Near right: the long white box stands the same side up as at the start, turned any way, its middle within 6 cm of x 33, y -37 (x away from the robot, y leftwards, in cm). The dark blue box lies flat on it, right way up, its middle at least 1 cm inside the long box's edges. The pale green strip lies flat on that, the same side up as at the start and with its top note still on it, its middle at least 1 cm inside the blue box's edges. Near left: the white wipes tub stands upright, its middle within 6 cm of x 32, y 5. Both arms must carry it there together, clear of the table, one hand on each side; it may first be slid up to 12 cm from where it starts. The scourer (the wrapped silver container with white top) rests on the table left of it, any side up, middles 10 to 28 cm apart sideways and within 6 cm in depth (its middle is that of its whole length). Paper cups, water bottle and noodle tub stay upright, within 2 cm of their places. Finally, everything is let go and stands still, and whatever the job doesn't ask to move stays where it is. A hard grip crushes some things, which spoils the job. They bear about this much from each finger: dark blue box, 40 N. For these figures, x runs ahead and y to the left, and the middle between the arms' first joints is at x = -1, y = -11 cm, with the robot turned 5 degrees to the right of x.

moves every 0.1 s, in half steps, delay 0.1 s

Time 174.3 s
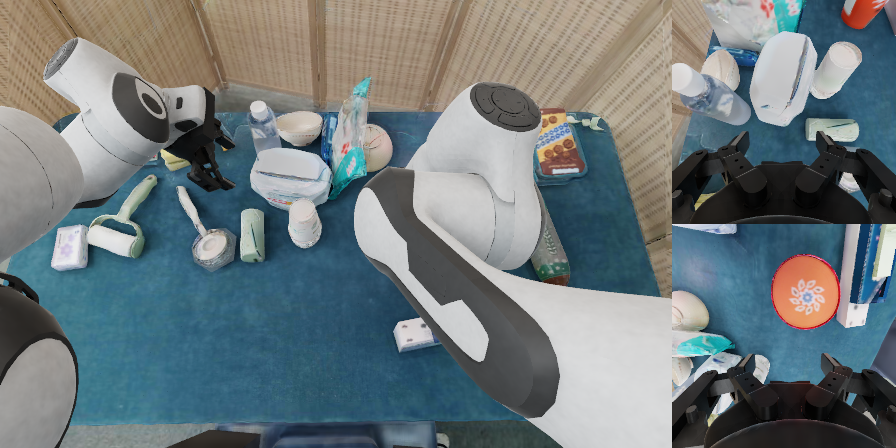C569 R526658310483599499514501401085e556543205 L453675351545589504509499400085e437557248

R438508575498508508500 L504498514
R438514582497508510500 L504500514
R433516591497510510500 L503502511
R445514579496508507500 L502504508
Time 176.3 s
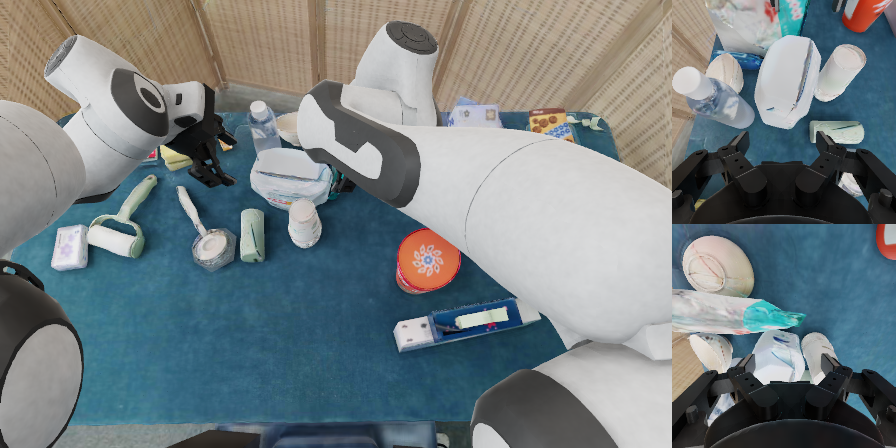C569 R502673348472596498509501400085e549563245 L453675353547588504508500400085e437558250

R496510535499502495500
R499506530500502493500
R499504525500502493500
R502500520500502493500
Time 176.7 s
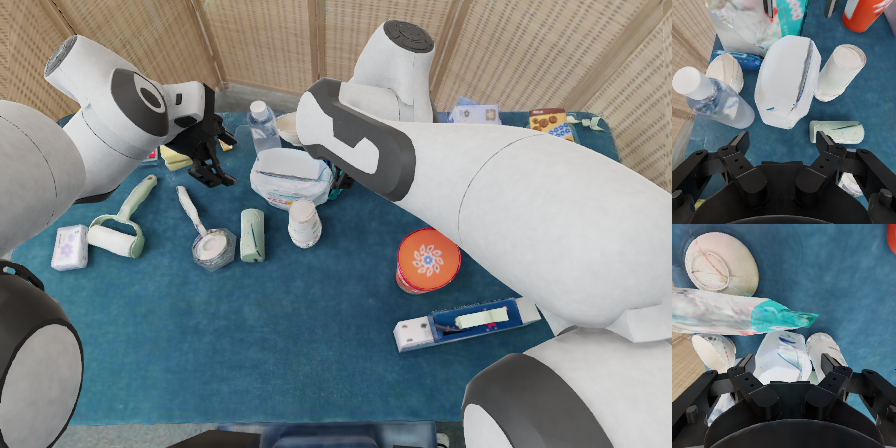C569 R501674350471596498509501400085e549564246 L453675353547588504508500400085e437558250

R503498518499502495500
R503498518499502495500
R504498516497502494500
R504500514497502494500
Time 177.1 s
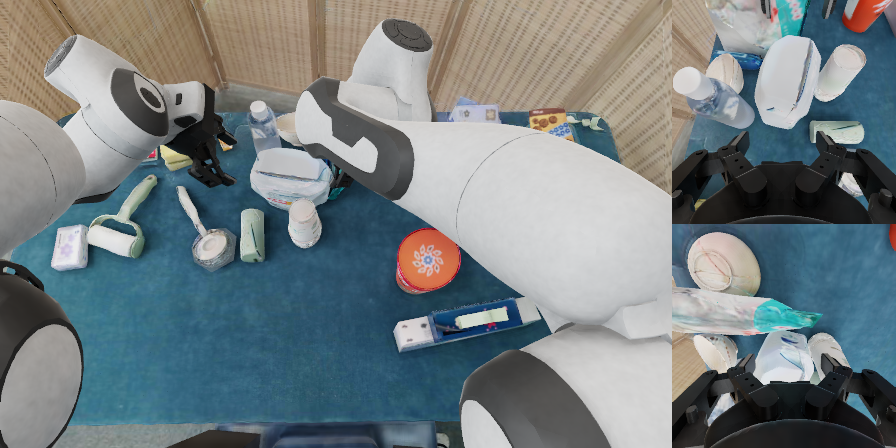C569 R501674351472596499509501400085e549565247 L453675353547588504508500400085e437558250

R502500508
hold
hold
hold
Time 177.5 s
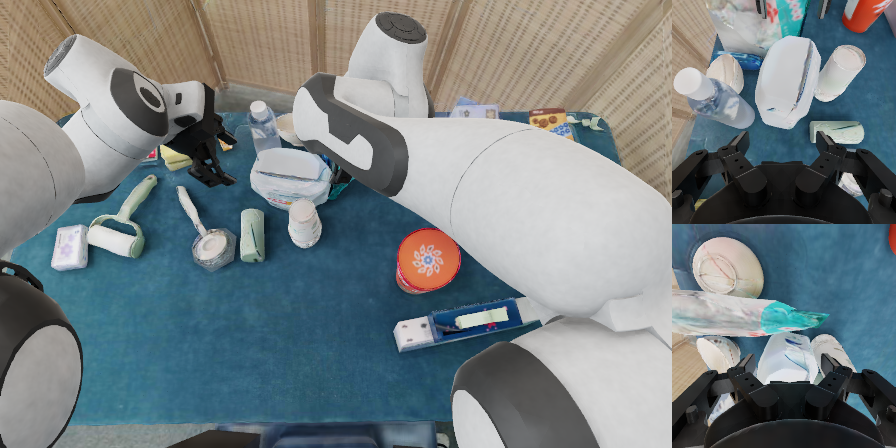C569 R501674352474597498508500400085e548566248 L453675353547588504508500400085e437558249

hold
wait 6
R497512494 L506520501
R494528490 L513540505
R491546488 L523566509
